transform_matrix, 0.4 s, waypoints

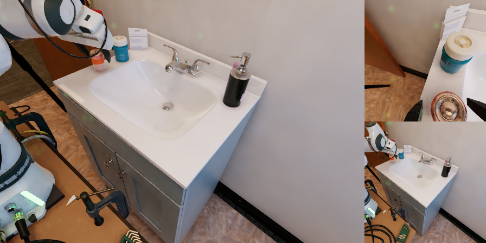R 421 240 50, 41 16 -90, 35 -94 0, 80. Camera 37 -415 432, 59 38 -71, 60 -80 7
matrix: 0.841 0.354 0.410 0.421 0.316 -0.935 0.159 0.240 0.440 -0.004 -0.898 0.050; gripper: 0.080

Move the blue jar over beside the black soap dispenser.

matrix: 0.881 0.297 0.369 0.435 0.273 -0.955 0.117 0.239 0.387 -0.002 -0.922 0.106
